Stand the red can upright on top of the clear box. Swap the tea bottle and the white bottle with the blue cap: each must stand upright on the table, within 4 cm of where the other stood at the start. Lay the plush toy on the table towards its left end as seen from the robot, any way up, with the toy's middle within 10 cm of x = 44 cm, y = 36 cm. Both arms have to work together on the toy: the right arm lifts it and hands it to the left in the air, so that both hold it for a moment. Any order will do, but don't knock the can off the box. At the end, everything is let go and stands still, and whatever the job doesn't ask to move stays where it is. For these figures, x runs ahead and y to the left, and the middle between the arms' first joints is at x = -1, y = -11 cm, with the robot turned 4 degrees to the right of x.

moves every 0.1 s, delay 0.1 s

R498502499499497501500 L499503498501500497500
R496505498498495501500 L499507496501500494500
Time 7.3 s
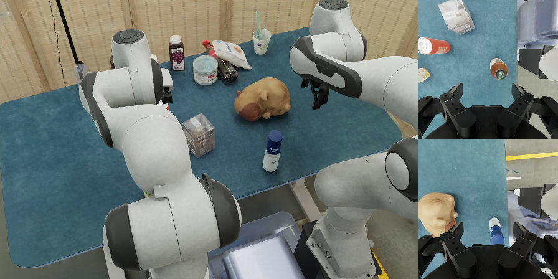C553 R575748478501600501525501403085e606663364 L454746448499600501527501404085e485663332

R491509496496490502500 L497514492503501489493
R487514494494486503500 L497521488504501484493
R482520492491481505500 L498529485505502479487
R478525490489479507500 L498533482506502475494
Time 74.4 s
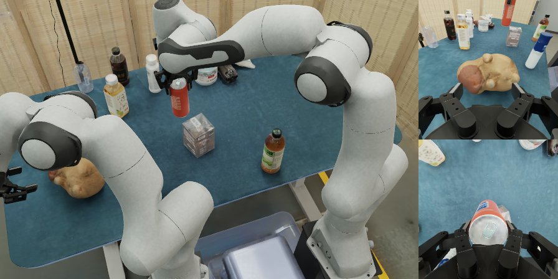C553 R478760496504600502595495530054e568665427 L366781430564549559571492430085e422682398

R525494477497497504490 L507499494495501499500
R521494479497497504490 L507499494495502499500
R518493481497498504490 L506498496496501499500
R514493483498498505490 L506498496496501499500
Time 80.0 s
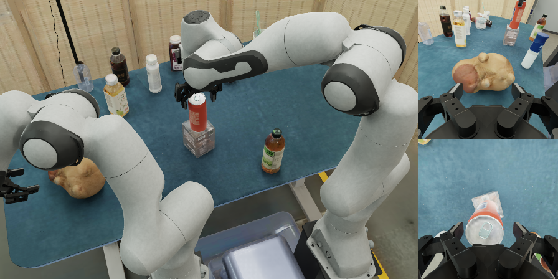C553 R491764487500600500594500533085e579658415 L368781429565551556570488429085e423681397

R500503500
R501503500
R501503500
R500503500
R500503499
R500496499
R500490499
R500476499
R501465499
R500450499
R500440500
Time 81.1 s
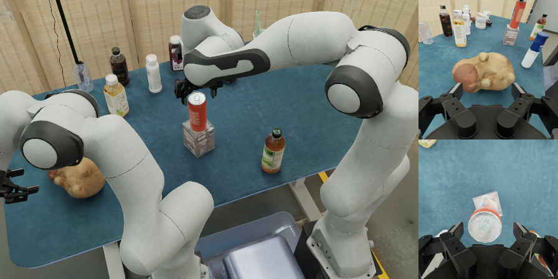C553 R492756486499600501594500533085e580657413 L368781429565551556570488429085e423681397

R499455500
R499474501
R499492501
R499503501497500498500
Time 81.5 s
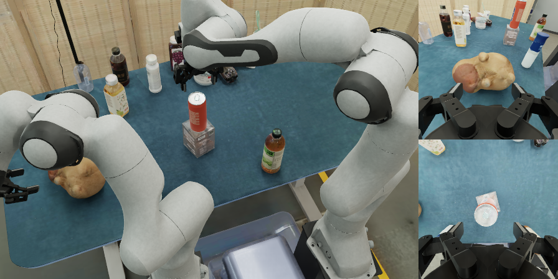C553 R492744486499600502594500533085e583656409 L368781429565551556570488429085e423681397

R498505501497500498500
R498504502
R497504503
R496504503
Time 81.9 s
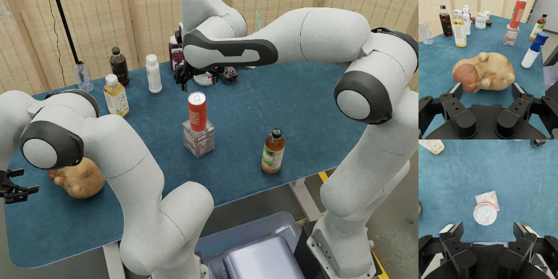C553 R492744486500600502594500533085e583656410 L368781429565551556570488429085e423681397

R496504503
R496504503
R496504503
R496504503
R496504503
R496503503
R497502503
R498500502
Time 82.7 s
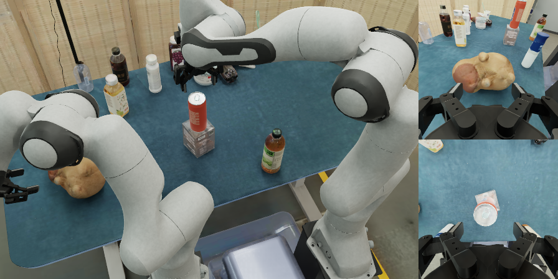C553 R492745486500600500594500533085e582656411 L368781429565551556570488429085e423681397

hold
hold
hold
hold
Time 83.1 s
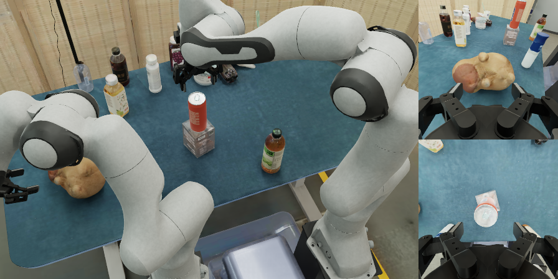C553 R492745487500600500594500533085e582657411 L368781429565551556570488429085e423681397

hold
hold
hold
hold
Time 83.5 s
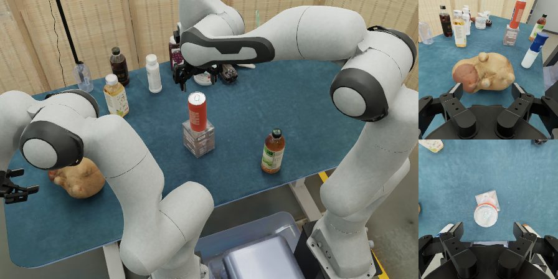C553 R491745487500600500594500533085e581657411 L368781429565551556570488429085e423681397

hold
hold
hold
hold
